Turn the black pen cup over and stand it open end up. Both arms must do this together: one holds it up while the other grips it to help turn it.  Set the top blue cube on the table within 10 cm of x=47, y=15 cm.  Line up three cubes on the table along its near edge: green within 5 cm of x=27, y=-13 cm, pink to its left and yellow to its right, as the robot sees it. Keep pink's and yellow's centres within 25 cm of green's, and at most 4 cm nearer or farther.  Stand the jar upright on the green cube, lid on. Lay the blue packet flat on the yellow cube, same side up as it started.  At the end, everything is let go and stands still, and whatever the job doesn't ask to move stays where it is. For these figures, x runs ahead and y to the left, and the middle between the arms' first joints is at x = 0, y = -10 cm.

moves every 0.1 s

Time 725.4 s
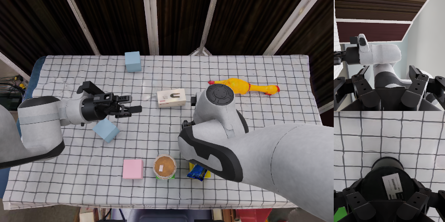C568 R532694302502600499600498500081e551548223 L476634307597474500474403500069e422556238

R500500500500500501460
R499500500500500501460
R499500500500500501460
hold
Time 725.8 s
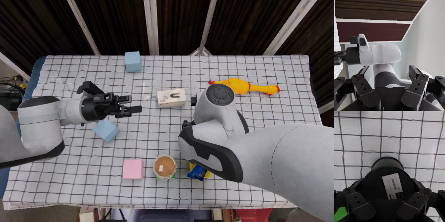C568 R532694302502600499600498500081e551548223 L476634307597474500474403500069e422556238

hold
hold
hold
R499490500
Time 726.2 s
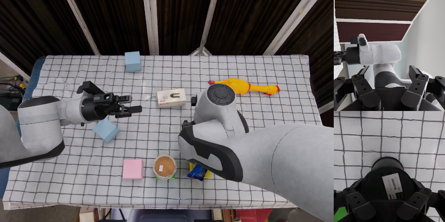C568 R531693302501600499600499500081e551548222 L476634307597474500474403500069e422556238

R500481501
R500459501
R500440500500500501490
R496424501500500505490
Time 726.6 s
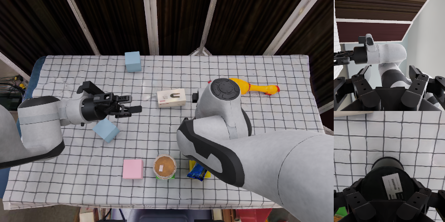C568 R531684302499600499600501500081e550546215 L476634307597474500474403500069e422556238

R493415503501500510490
R487421504501500516490
R484432504500499521490
R483450504499499525490
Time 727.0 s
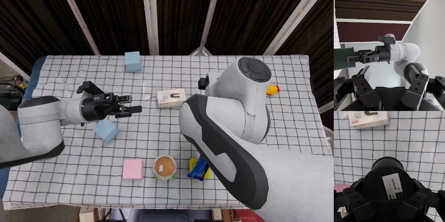C568 R526662302482598500598518500081e547542199 L476634307597474500474403500069e422556238

R482464506499499527490
R481474507499499527490
R479479508498499527490
R477481508498499528490
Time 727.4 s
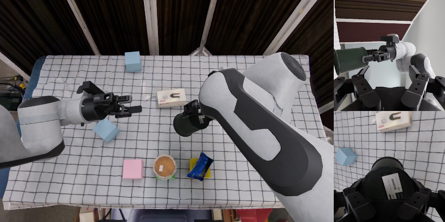C568 R521654302456590501590544500081e549542196 L476634307597474500474403500069e422556238

R477481509498499528490
R477482511499499528490
R478483512498499528490
R479483513498498528490
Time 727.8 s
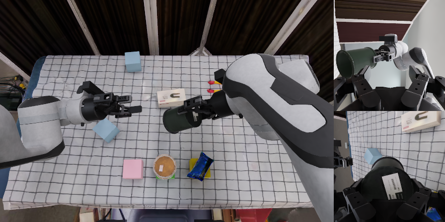C568 R514648303432573502573568500081e551542198 L476634307597474500474403500069e422556238

R479484513498498528490
R480484513498498528490
R480484513498499528490
R481485513498499528490
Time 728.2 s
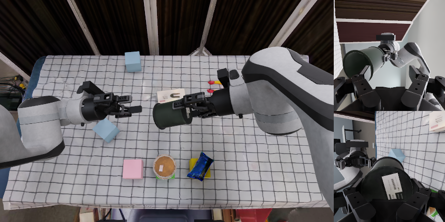C568 R507642304414551501551586501081e553543204 L476634307597474500474403500069e422556238

R483485513498499527490
R487489512498498522490
R492492512498498518490
R496496511498498511490
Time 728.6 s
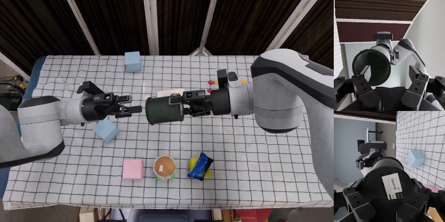C568 R502638305405531501531595502081e554544210 L476634307597474500474403500069e422556238

R500499509498499507490
R502501508498499503490
R502501506498499502490
R503501506498499502490
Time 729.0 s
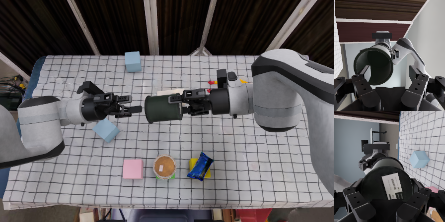C568 R502637306404529501529596502081e555544212 L476634307597474500474403500069e422556238

R503501506498499502490
R502502505
R501503504
R500503502
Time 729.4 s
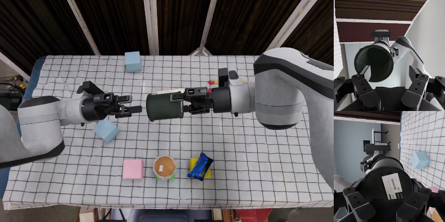C568 R503637308404527501527596501081e555545214 L476634307597474500474403500069e422556238

hold
hold
R499499498
R499499497
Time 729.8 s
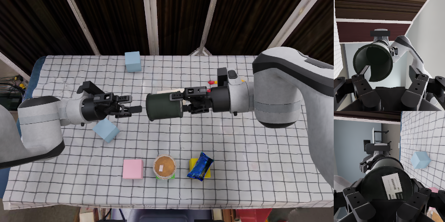C568 R502638308403526500526597500081e556545215 L476634307597474500474403500069e422556238

R500499497
R501499498
R501499498
R501499498
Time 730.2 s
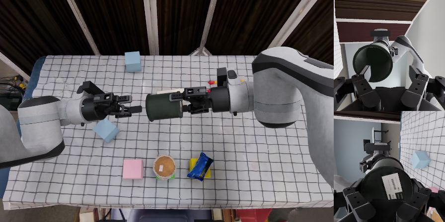C568 R502638308404526500526596501081e555545215 L476634307597474500474403500069e422556238

R501499498
R501498498
R500499499
R500499499
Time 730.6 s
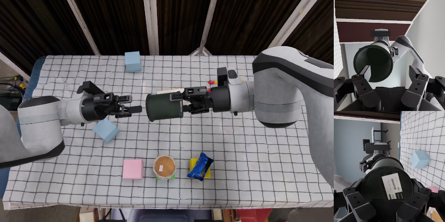C568 R502637308404527500527596500081e555545215 L476634307597474500474403500069e422556238

hold
hold
hold
R500502499
L506497500500501501469
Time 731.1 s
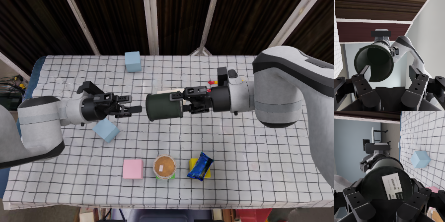C568 R502637308404527500527596500081e555545214 L476634307597474500474403500069e422556238

L512494501500500501469
L519492501500500500472
L523490502500500500480
L518491503499499499489
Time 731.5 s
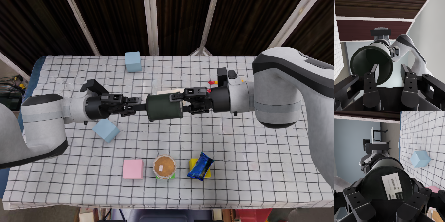C568 R502638308404527500527596500081e555545214 L480633307597476498476403500039e424555236

L517493503
L515494503499498498500
L514495503499497498500
L513495503499497498500
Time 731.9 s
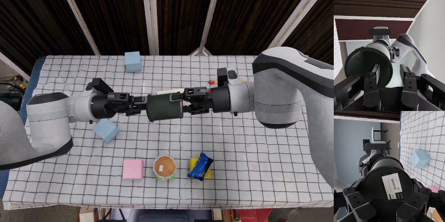C568 R502638307404527500527596500081e555545214 L485632307597476498476403500038e425554235

L512495503499497499500
L511495503
L511495503
L511495503
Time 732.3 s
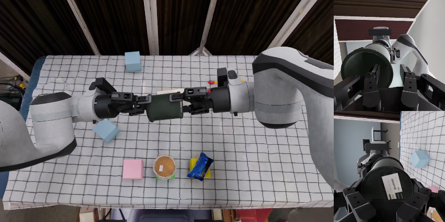C568 R502638307404527500527596500081e555545214 L487631307597476498476403500038e426553234

L510496503499498498500
L507496503499498498500
L505497503499498498500
L503498504499498498500
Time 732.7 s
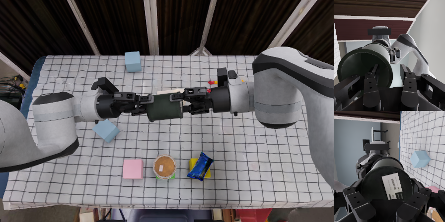C568 R502638308404527500527596500081e555545214 L489630306597476498476403500038e427553234

L502498504499498498500
L502498504499498498500
L502499503
L501499502
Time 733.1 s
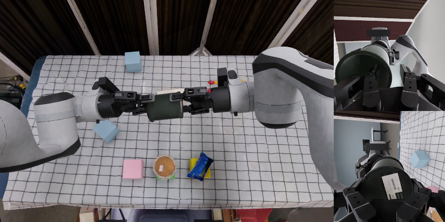C568 R502638308404527500527596500081e555545214 L490630307597475499475403500038e427553234

hold
hold
L498500501
hold
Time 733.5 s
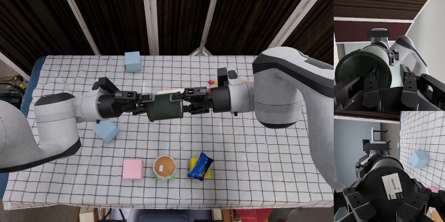C568 R502638308404527500527596500081e555545214 L489630307597474500474403500038e427553234

hold
hold
L501501499500500500462
L500501499500500500462
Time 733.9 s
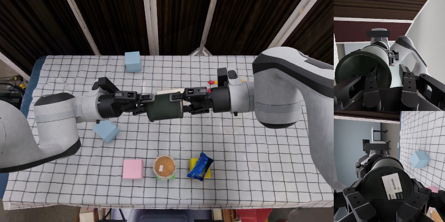C568 R502638308404527500527596500081e555545214 L489630307597474500474403500031e427553234

L500501500500500500465
L500500500500500500473
L500500500500500500482
L500499500500500500491
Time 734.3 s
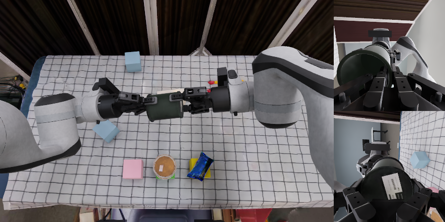C568 R502638308404527500527596502081e555545214 L490630307597475500475403501006e427553233

L500498500501500500494
L500498500502500500494
L500498500502500500494
L500498500
L500498500
L500498500
L500498500
R500501499498500504490 L501497500501500503494
R500501499498500507490 L502496500501500506494
R500503499498500514490 L504495500501500514494
R500504499499499521490 L506494500500500520494
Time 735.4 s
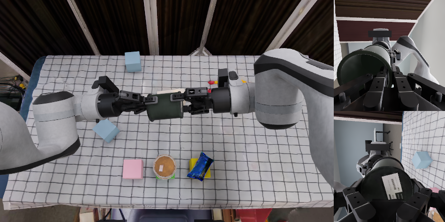C568 R503638308403522501522597500081e556546216 L490630307598481499481402501006e427551230

R499506499499499526490 L507493500500499525494
R498506499499498528490 L508494499500499527494
R498506500500498523490 L506495500500498522494
R497505501500497522490 L506496500500498521494
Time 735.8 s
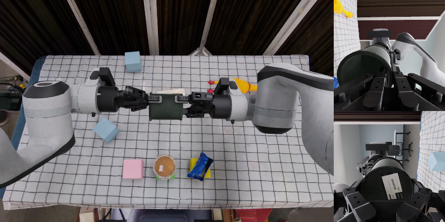C568 R503638307400499502499600500081e560550226 L493628307600504498504400500006e428546218

R496506502501497522490 L506497501499498520493
R496505502501497518490 L504498502499498517493
R497505502501498516490 L504499502499498515493
R497505502501498514490 L504499502499498512493
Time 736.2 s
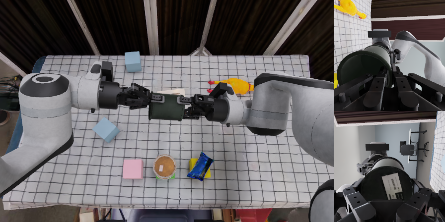C568 R503639307402482502482598500081e562555235 L494627307598520499520402499006e429544211

R497504502501498510490 L502500502499498509493
R497504503501498507490 L501500502499498506493
R497503503501498504490 L500500502500499503493
R497503502501498503490 L500500502
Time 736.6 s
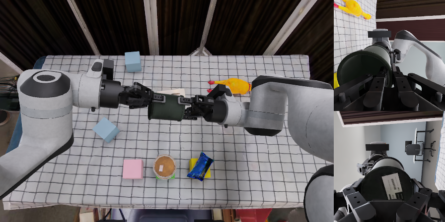C568 R502640307403477501477597500081e563557238 L495627307597525499525403499006e429543208

R497502502501498502490 L500500502
R497502502501498502490
R498502502501499502490
R498502501
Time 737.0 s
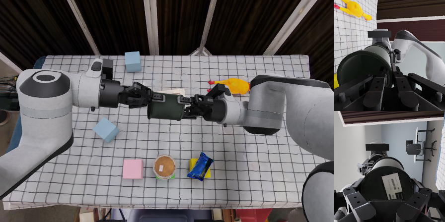C568 R502640308403476501476597500081e564558239 L494627307597526500526403499006e429543208

hold
hold
L501498499
L501497499
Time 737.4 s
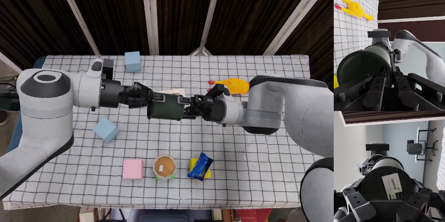C568 R502640308403475500475597500081e564559240 L494628307596527500527404499007e429543208

L501497499
L501498499
L501498499
L501498499
L501498499
L501498499
R500500499501500500514
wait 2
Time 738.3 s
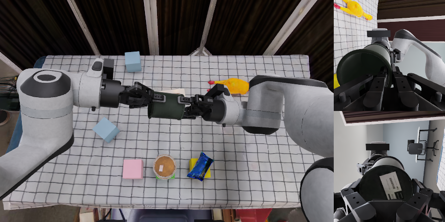C568 R502640308403474500474597500085e564559240 L495627307596527500527404499005e429543208

L499499500499500499494
R501503500 L498501501499499500494
R501503501 L499501501499499500494
R501503501 L499501501
R501503501 L499501501
R501503501 L499501501
R501503501 L499501501
R510506501 L499501501
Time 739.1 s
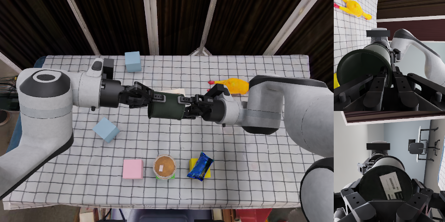C568 R502639307403474500474597500085e564559240 L495627307596526499526404500005e429543208

R519508501 L499501501
R533512501 L499501501
R546515502 L499501502
R552516503 L498500502
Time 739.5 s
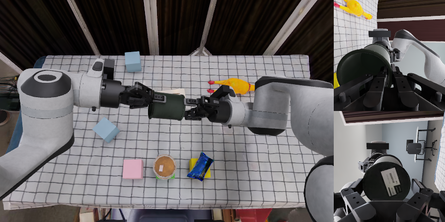C568 R508642307403477500477597500085e566559240 L495627307597526499526403500005e429543208

R555515503500500496500 L499501502500499503494
R555512502499500493500 L500503501500500506494
R545504502500499492500 L501506500500500507494
R537498502499499487500 L504512499500501515494
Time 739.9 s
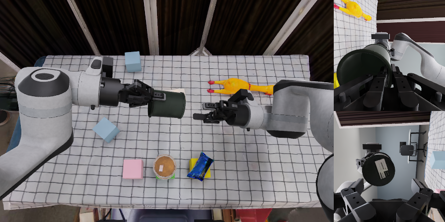C568 R522648306401483502483599500085e571561240 L495625308597526500526403501005e429543207

R531495501498499481500 L508518498500501522494
R528492500498500476500 L511520498500501528494
R528488499498501473500 L513518498501501530494
R528486497497502472500 L512518499501501531494
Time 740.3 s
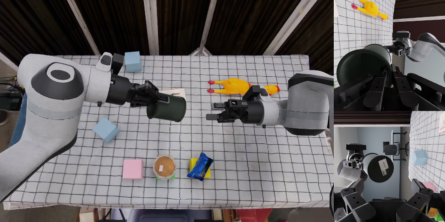C568 R533650307400506502506600498085e570556233 L498629307587548499548413502005e430543203

R526487495497503472500 L510518500501501532494
R524489492497503472500 L508519501502501532494
R523491491496503472500 L507518502502500531494
R522492491496503472500 L508518503502500531494
